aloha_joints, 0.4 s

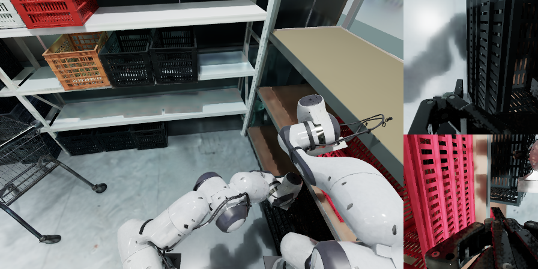R joints -24 -31 19 -136 -15 112 -11, 415 -402 908, 5 -40 -92, -12 91 -40, 0. L joints -58 57 -6 -80 4 144 106, 337 -370 487, 2 -14 -99, 15 -98 14, 87. Camera -129 78 1607, 68 3 -73, 3 -100 -1
[-1.013, 1.002, -0.105, -1.403, 0.069, 2.518, 1.843, 0.99, -0.427, -0.536, 0.340, -2.375, -0.259, 1.961, -0.199, 0.00]

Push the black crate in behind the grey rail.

[-0.945, 0.820, -0.126, -1.735, 0.069, 2.682, 1.870, 1.00, -0.432, -0.519, 0.353, -2.439, -0.268, 2.038, -0.166, 0.00]
